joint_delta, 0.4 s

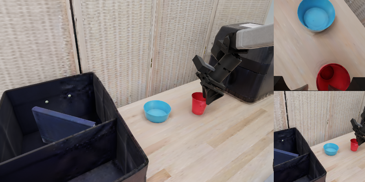R joints -25 107 85 -59 -27 -80, 361 -127 93, 32 35 -88, 82 -56 8, 42. Camera -9 461 491, 72 -48 -50, -54 -84 2

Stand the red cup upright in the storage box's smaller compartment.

R520516472558508525499
